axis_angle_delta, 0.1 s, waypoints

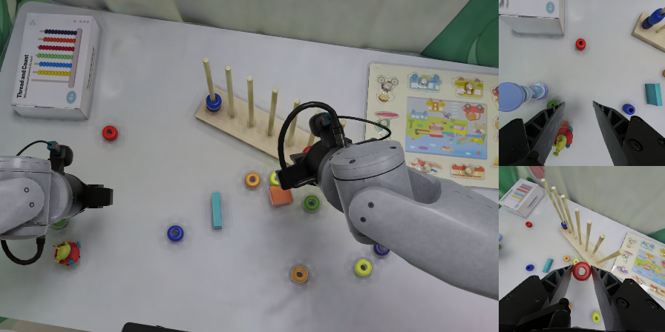R 365 -86 228, 42 23 -88, 48 -88 -1, 27. L 270 264 103, 23 -1 -97, 13 -99 4, 43. Camera 81 -39 1092, 28 4 -96, 16 -99 0

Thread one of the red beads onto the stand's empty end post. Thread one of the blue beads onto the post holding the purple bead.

right position: 3.0 -2.6 2.7; rotation: 0.04 -0.23 -0.97 3.7; gripper: 0.0
left position: -2.5 4.0 -3.1; rotation: 0.11 0.34 0.93 10.8; gripper: 4.4
